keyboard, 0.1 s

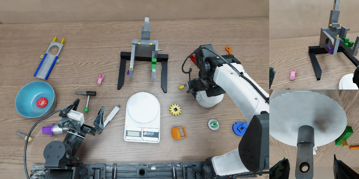R 323 673 261, 50 86 7, -12 -1 99, 46. L -165 595 163, 32 6 94, 95 -7 -32, 90. Camera 792, -1 94 35, 100 1 0

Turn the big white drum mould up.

R> r1 x1
